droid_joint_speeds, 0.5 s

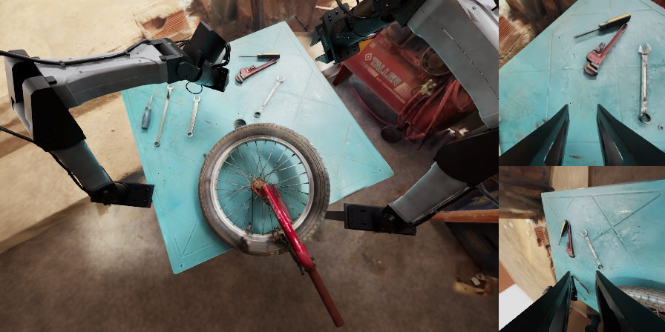R joints 31 113 117 -63 -4 87, 409 -164 230, 39 33 -86, -71 -49 -51, 35. L joints -42 118 93 -34 -15 -21, 408 118 99, 54 -14 -83, -28 -96 -2, 40. Camera -11 -45 632, 23 7 -97, 10 -99 -5

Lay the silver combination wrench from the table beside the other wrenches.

[0.00, 0.00, 0.00, 0.00, 0.00, 0.00, 0.65, -0.15, 0.33, 0.40, -0.01, -0.04, -0.01, 0.58]
